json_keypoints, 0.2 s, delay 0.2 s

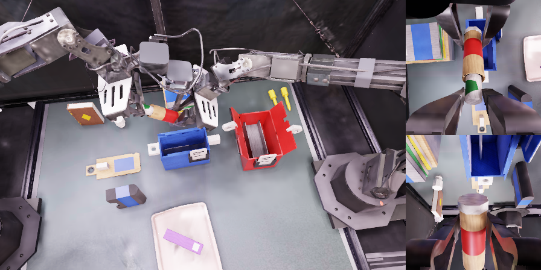R 192 -16 198, -1 72 -70, -100 0 1, 29. L 193 55 258, -1 -26 -97, -100 1 1, 19. Camera -122 -38 732, 43 -6 -90, -14 -99 0
{"right": {"points": [193.3, -101.6, 281.5, 216.9, -15.7, 197.4, 167.8, -15.8, 197.9]}, "left": {"points": [194.0, 86.3, 374.2, 173.3, 55.3, 258.5, 212.1, 55.0, 258.1]}}

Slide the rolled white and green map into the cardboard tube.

{"right": {"points": [193.9, -101.9, 282.5, 212.0, -15.8, 198.8, 174.2, -15.8, 199.1]}, "left": {"points": [195.0, 86.1, 373.9, 163.6, 54.5, 258.5, 223.9, 54.1, 258.0]}}
